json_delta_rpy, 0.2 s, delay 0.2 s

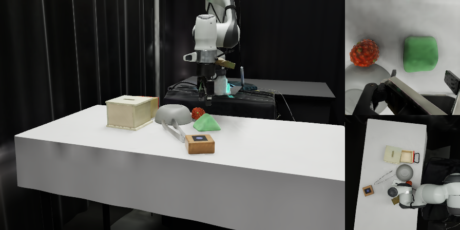R 509 72 105, 0 -1 -100, 85 53 0, 87. Camera 1807 382 390, -92 -32 -24, -33 94 0

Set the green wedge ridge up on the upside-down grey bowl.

{"arm": {"position": {"x": -0.3, "y": -0.8, "z": -19.1}, "grip": 1.00}}
